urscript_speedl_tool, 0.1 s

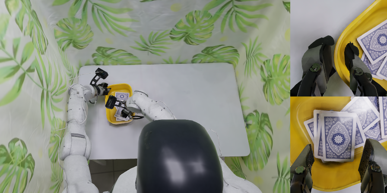R -133 1191 413, -39 91 13, 30 -1 95, 67. L -237 1199 556, 42 77 47, 83 -13 -54, 14. Camera 1251, -1 92 39, 100 1 0

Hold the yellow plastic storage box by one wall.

speedl(in_tool([0.008, -0.002, -0.002, 0.00, 0.00, 0.00]), a=5) # right
rq_move(114) # right
speedl(in_tool([0.000, 0.000, 0.000, 0.00, -0.04, -0.01]), a=5) # left
rq_move(241) # left
